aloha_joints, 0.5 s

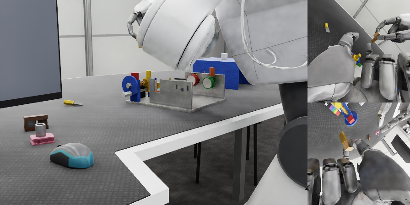R joints 103 -30 -18 82 -68 11 -8, 518 15 218, -11 37 -92, -96 -28 0, 14, tips -48 -86 193, -47 -107 193, -28 -79 94, -8 -80 88, 11 -86 81. L joints 20 -40 34 120 89 16 16, 417 63 203, 96 26 15, 26 -96 -3, 31, tips -50 79 191, -49 119 192, -26 85 90, -5 87 85, 13 92 75. Camera -397 926 251, 67 -72 -20, -73 -68 0
[0.349, -0.704, 0.589, 2.096, 1.550, 0.278, 0.281, 0.32, -0.050, 0.079, 0.191, -0.049, 0.119, 0.192, -0.026, 0.085, 0.090, -0.005, 0.087, 0.085, 0.013, 0.092, 0.075, 1.789, -0.530, -0.306, 1.432, -1.180, 0.190, -0.131, 0.14, -0.048, -0.086, 0.193, -0.047, -0.107, 0.193, -0.028, -0.079, 0.094, -0.008, -0.080, 0.088, 0.011, -0.086, 0.081]

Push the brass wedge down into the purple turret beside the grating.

[0.357, -0.701, 0.578, 2.093, 1.532, 0.284, 0.284, 0.35, -0.050, 0.080, 0.190, -0.048, 0.119, 0.191, -0.026, 0.085, 0.090, -0.005, 0.087, 0.085, 0.013, 0.092, 0.075, 1.755, -0.555, -0.267, 1.408, -1.214, 0.224, -0.114, 0.00, -0.048, -0.085, 0.193, -0.047, -0.107, 0.193, -0.028, -0.079, 0.094, -0.008, -0.080, 0.088, 0.011, -0.086, 0.081]
